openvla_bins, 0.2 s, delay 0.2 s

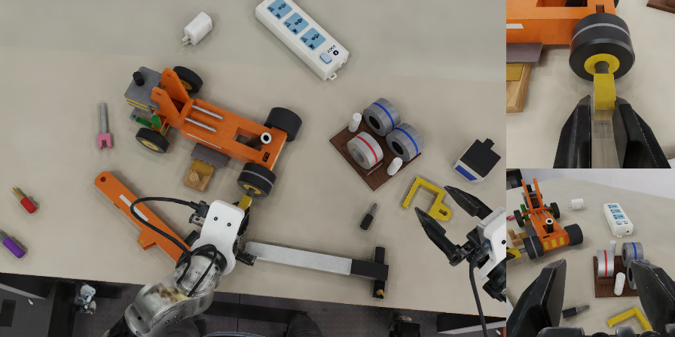R 243 47 802, -60 -67 44, 79 -58 19, 48. L -17 64 932, 36 -58 73, 90 41 -13, 14. Camera 935, 0 -32 -95

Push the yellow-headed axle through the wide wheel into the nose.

128 128 128 128 128 128 150 129 125 129 128 128 128 0
